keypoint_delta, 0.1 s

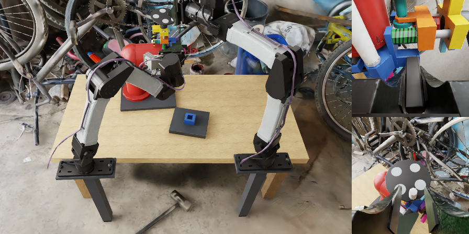R -2 539 987, -66 7 75, 75 -5 66, 38. L 8 697 992, -18 -11 98, 6 -99 -10, 18. Camera 1402, 0 75 66, 100 0 0

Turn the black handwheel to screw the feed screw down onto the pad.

R492520511505504503498504497 L494503504486522501488485496
